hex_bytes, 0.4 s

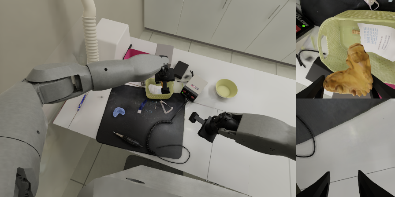R 280 737 146, -8 100 5, 58 0 81, 40. L 112 745 450, 22 96 18, -97 23 -2, 60. Base. Head 14 66. Camera 878, 1 91 41, 100 -1 0

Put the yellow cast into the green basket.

8008008008008008008E97F07EF85980B7EF80CC89800800800800800
